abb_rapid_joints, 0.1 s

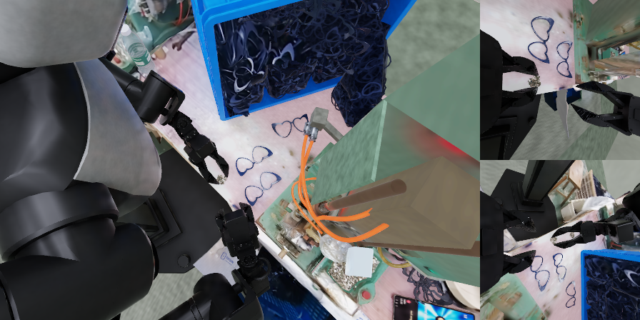R joints -136 -159 166 -123 20 -1 72, 172 -190 71, 14 67 -73, 98 -21 0, 50. L joints 0 33 -58 -118 -3 42 -22, 193 -83 12, 12 -69 -72, -98 -18 1, 30. Camera 156 -266 858, 14 24 -96, 86 -51 0
T_ROB_R: MoveAbsJ [-135.5,-159.5,166.2,-123.3,20.1,-0.7,72.5], vmax, fine, tool0;
T_ROB_R: g_MoveTo 49.9;
T_ROB_L: MoveAbsJ [0.3,32.7,-58.4,-117.8,-2.9,41.9,-21.9], vmax, fine, tool0;
T_ROB_L: g_MoveTo 30.2;

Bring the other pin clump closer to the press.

T_ROB_R: g_MoveTo 50.4;
T_ROB_L: MoveAbsJ [0.3,32.7,-58.5,-117.8,-3.2,41.6,-21.6], vmax, fine, tool0;
T_ROB_L: g_MoveTo 43.9;
